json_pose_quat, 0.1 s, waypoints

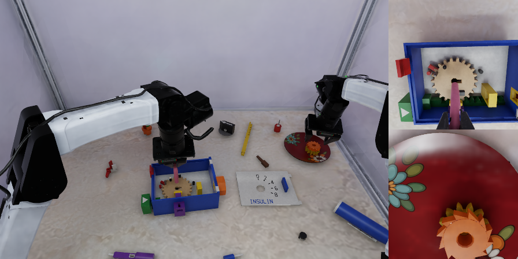R 483 -411 70, 18 -3 -98, -24 -97 -2, 58. L 309 65 145, 24 2 -97, 12 -99 1, 9. Camera -169 10 665, 77 0 -64, 0 -100 0
{"right": {"position": [0.483, -0.411, 0.070], "rotation": [0.001, 0.988, -0.124, 0.093], "gripper": 0.058}, "left": {"position": [0.309, 0.065, 0.145], "rotation": [0.004, -0.991, -0.061, -0.122], "gripper": 0.009}}

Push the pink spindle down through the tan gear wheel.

{"right": {"position": [0.481, -0.422, 0.079], "rotation": [0.011, 0.987, -0.130, 0.099]}, "left": {"position": [0.308, 0.063, 0.133], "rotation": [0.005, -0.993, -0.049, -0.104], "gripper": 0.003}}
